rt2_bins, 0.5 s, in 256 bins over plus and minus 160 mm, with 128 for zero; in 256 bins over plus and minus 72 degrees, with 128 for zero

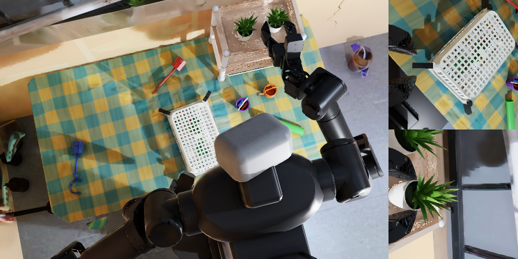R 513 -243 321, 90 -8 -42, -9 -100 0, 49. L 89 157 108, 37 -29 -88, -63 -78 0, 35. Camera 19 146 1798, 15 -4 -99, -24 -97 0

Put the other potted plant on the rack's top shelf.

0 128 127 122 128 128 128 239 128 128 128 128 128 128 157
